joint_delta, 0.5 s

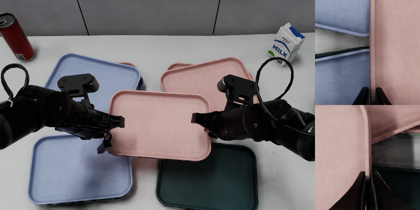R joints 25 92 -52 13 26 24, 314 -124 107, 39 30 -87, -8 -93 -35, 5. L joints -23 93 -55 -11 38 -19, 303 112 114, 23 -26 -94, -7 -97 25, 4. Camera 16 -11 724, 50 1 -87, -1 -100 -1

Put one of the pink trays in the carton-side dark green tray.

R435381626570491391495 L382490517562476347496
